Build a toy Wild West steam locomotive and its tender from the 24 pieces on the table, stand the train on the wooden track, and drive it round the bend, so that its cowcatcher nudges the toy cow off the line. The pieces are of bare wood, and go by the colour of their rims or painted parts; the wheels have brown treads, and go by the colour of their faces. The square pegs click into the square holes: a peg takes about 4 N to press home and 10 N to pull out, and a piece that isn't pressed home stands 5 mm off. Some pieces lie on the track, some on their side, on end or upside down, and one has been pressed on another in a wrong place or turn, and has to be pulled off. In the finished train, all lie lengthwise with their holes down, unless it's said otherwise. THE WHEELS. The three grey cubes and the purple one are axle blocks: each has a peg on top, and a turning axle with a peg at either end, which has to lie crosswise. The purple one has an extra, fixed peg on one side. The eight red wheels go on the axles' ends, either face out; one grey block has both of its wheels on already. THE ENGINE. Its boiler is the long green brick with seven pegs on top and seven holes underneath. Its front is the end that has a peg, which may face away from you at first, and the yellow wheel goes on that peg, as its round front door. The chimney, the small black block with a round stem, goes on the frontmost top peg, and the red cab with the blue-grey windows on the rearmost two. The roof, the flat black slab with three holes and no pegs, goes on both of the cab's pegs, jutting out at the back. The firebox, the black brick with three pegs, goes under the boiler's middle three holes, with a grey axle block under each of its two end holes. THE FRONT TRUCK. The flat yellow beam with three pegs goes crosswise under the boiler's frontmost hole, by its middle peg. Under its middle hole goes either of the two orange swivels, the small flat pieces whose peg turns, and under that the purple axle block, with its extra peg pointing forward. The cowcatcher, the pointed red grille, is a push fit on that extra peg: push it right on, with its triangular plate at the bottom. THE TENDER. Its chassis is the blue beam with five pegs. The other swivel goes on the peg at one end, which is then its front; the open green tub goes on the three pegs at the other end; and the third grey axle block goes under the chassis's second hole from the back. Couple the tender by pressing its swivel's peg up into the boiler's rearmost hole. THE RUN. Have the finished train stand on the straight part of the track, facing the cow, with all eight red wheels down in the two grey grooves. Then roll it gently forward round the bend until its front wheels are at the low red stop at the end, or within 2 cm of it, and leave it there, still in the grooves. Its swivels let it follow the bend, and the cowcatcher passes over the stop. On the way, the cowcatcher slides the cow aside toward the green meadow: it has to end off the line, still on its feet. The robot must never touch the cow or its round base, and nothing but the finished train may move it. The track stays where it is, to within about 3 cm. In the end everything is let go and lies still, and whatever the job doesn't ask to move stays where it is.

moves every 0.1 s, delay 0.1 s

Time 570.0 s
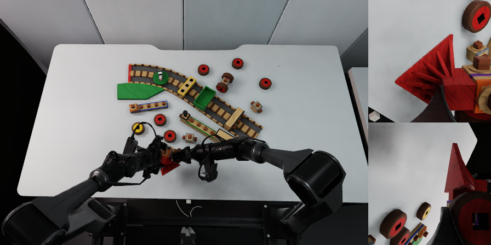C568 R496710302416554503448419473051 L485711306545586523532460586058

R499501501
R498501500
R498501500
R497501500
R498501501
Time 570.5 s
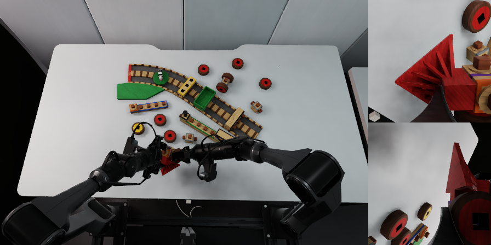C568 R496711302416554503447419474051 L485711306545586523532460586058

hold
hold
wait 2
R497501502 L501500500
R495502503
R494501506501501501490 L503498498499500499490
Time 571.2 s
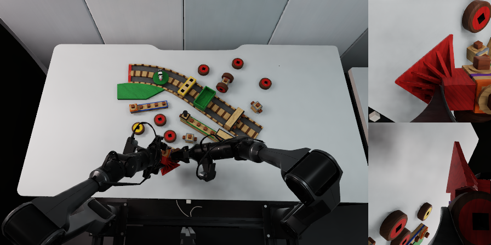C568 R495711303416554503447419474051 L485711306545586523532460586058

R495500509501503501490 L505497496499501499490
R495498511501504501490 L508496494498502498490
R495497513501505501490 L510495493498504498490
R496497512501504501490 L510495492499505499490
R497497511501504501490 L510495492499504499490
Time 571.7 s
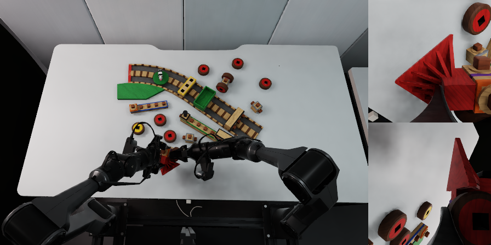C568 R494711304415553504448419474051 L485711307545586523530461587058

R499499506501501500490 L506497496500503499490
R500500500501499499490 L502499498500502500490
R501500499 L502499499
R501500499501499499490 L501499500501501501490
L502499499
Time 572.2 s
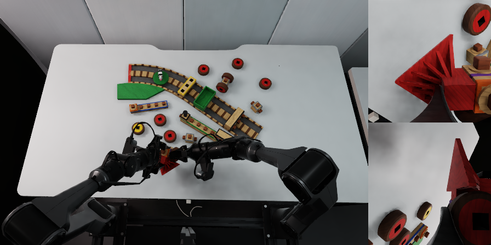C568 R494711304416553504448419474051 L485711307545586523530461587058

L503499499
L503498499
L503498499
L503498499
L503498500
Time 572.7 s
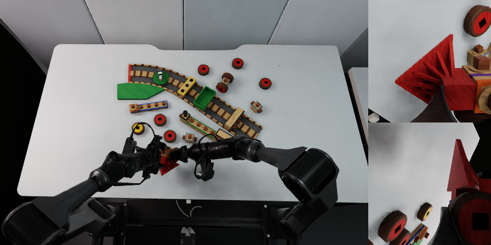C568 R494712303416554503447419473051 L484712306544587523530461587058

L503498500
L502498500
L501498500
L501498500
L501498500
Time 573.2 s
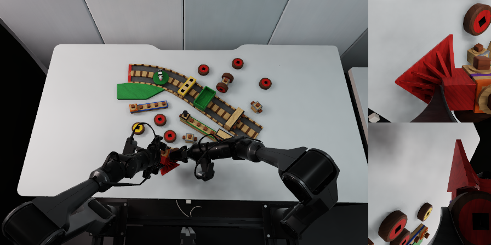C568 R494711303416554503447420473051 L485711306544587524531461587058

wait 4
R499499502502497503490 L503498499499501499490
R498499505505495506490 L505498497499502499490
R497498506498497504490 L506497496498502498490
R496498508490501501490 L506498494498502498490
R496497508495506497490 L506498494497502498490
R495498508504509495490 L507497493498503498490
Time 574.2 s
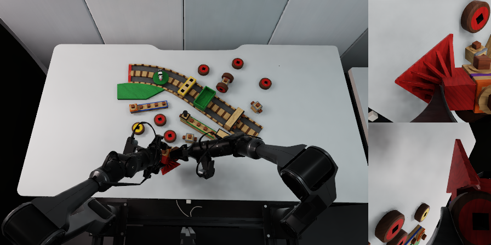C568 R494711304415553500449418473051 L486711307545586524531460586058

R496498511504511502490 L508497492498503498490
R497497513499512510490 L510496491498504498490
R496497513500504509490 L510496492498503498490
R495496512504495505490 L509496492497502498490
R495497512499496500490 L509496492497502498490
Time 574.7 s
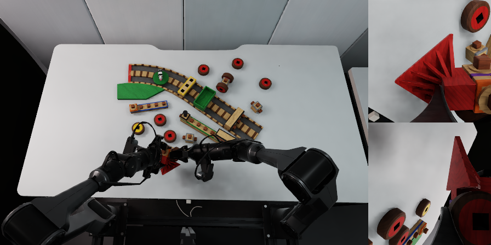C568 R494711304414550505450418472051 L486711306545586523532460586058

R495498512491501498490 L509496492497502498490
R495498511494505500490 L509496491498503498490
R496498510501507501490 L509497491498504498490
R498500504504504500490 L505499495500504500490
R500502498503501498490 L500502499501503502490
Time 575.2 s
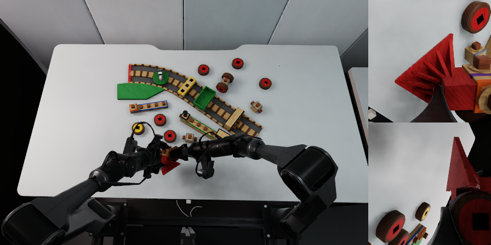C568 R494711304414552502450418474051 L485710307545586524529461587058

R500502497 L499502500
R501503496500499498490 L498503500500501501490
R501502497 L499503499
R501502497 L499503499
R501502498 L498502499
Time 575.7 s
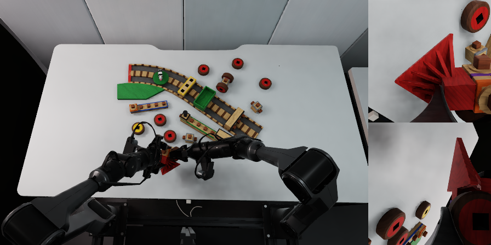C568 R494711304415553504448419472051 L486710306545586523532460586058

R501502498 L498502500
R500502498 L498503500
R501502498 L498503500
R500502498 L498502500
R500502499 L498502500
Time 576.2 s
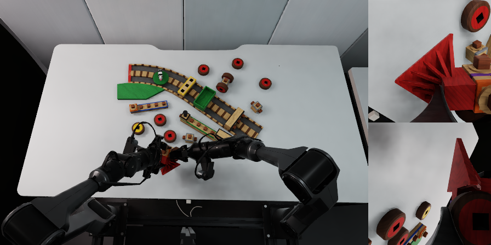C568 R494711304415553503448419472051 L486710306545586523532460586058

R500502499 L498502500
L499502500
L499502500
L499502500
L499502500
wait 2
R500500499500500500524 L499501500
R501499499500500500524 L500500501
R500499499500499501516
R500498499
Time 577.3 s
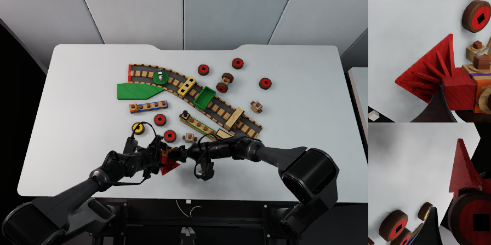C568 R494712304416554503447419474074 L485711306545586523531461587058

R500498498
R500497497
R503495497
R507494498500499501500
R516489507498503500500
